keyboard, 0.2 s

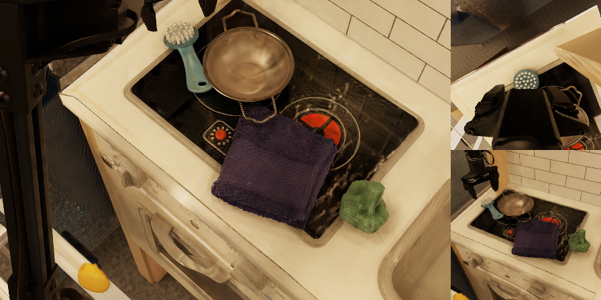R -51 552 461, 0 100 2, 94 -1 33, 56. Camera 612, 0 89 46, 100 0 0

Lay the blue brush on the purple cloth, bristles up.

> r1 w2
